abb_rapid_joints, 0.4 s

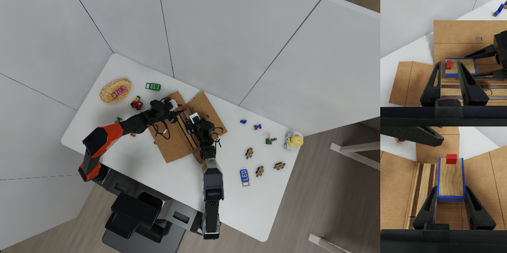R joints 27 130 -77 -22 23 -14, 470 -20 43, 51 71 -49, 81 -59 -1, 40. L joints -30 124 -83 -12 -5 5, 484 35 100, 69 -52 -50, -60 -80 0, 24. Camera 224 -130 1103, 19 8 -98, 41 -91 0
T_ROB_R: MoveAbsJ [27.5,129.9,-77.3,-22.2,23.2,-14.0], vmax, fine, tool0;
T_ROB_R: g_MoveTo 39.6;
T_ROB_L: MoveAbsJ [-30.1,123.8,-83.3,-11.6,-4.9,4.8], vmax, fine, tool0;
T_ROB_L: g_MoveTo 24.3;

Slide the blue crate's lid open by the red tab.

T_ROB_R: MoveAbsJ [28.0,131.8,-77.0,-24.2,22.4,-13.4], vmax, fine, tool0;
T_ROB_R: g_MoveTo 28.3;
T_ROB_L: MoveAbsJ [-30.1,124.0,-83.4,-11.5,-4.9,4.8], vmax, fine, tool0;
T_ROB_L: g_MoveTo 23.8;
